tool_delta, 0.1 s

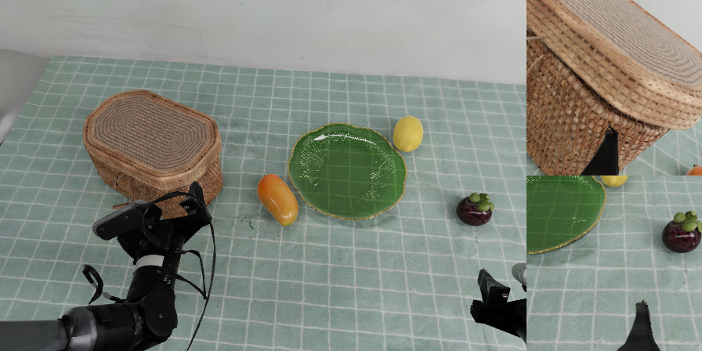R 334 545 199, 7 57 82, 100 -1 -8, 56. L -145 576 347, 1 27 96, 85 -51 14, 84. Camera 739, 0 82 57, 100 0 0

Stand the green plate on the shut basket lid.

R500500500500500500501 L476520487485488517489
